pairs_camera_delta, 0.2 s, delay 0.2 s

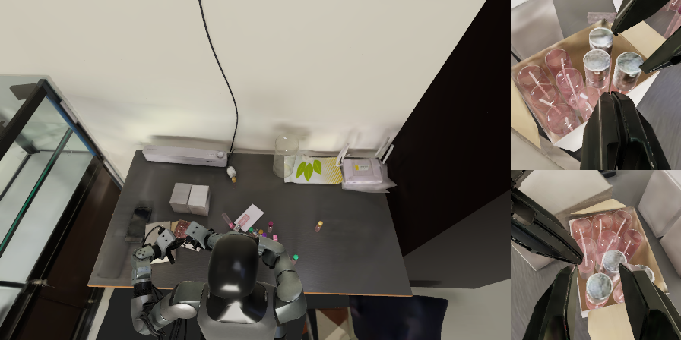R -239 250 1018, -74 2 67, 43 -75 50, 29. L -277 272 1036, 66 -14 74, 62 67 -42, 0. Camera 1103, 1 -56 -83

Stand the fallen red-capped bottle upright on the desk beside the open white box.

R: position x=-15 y=+29 z=-22 rotation rx=+14.0 ry=-5.9 rz=-19.4 grip=-1 | L: position x=-1 y=+5 z=+2 rotation rx=-1.6 ry=-0.3 rz=-0.5
